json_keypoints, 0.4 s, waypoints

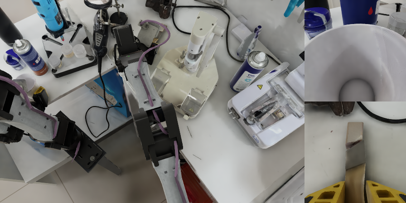R 427 278 13, 78 16 -61, 21 -98 2, 23. L 24 460 26, 70 61 -38, 66 -75 2, 60. Camera 40 -62 829, 26 22 -94, 65 -76 0
{"right": {"points": [333.7, 259.7, 86.0, 423.0, 299.2, 13.0, 431.8, 257.5, 13.8]}, "left": {"points": [-59.7, 387.1, 71.2, 50.8, 429.8, 26.7, -2.3, 490.0, 25.0]}}

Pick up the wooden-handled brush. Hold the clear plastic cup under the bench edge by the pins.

{"right": {"points": [334.0, 259.7, 89.7, 425.6, 288.3, 17.0, 429.8, 268.7, 17.3]}, "left": {"points": [-59.4, 386.9, 71.4, 50.4, 430.2, 26.3, -1.9, 489.5, 25.4]}}
